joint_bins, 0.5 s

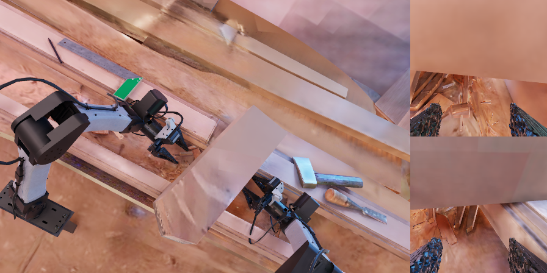R joints -16 103 47 -7 -76 -59, 354 -240 101, 38 90 -23, 92 -40 -5, 55. L joints -22 113 64 1 70 46, 323 5 114, -16 -96 -25, -99 16 2, 57. Camera -1 -4 932, 46 -4 -89, 41 -88 25

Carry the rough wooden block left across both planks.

128 128 128 128 128 128 152 128 137 110 181 135 105 154
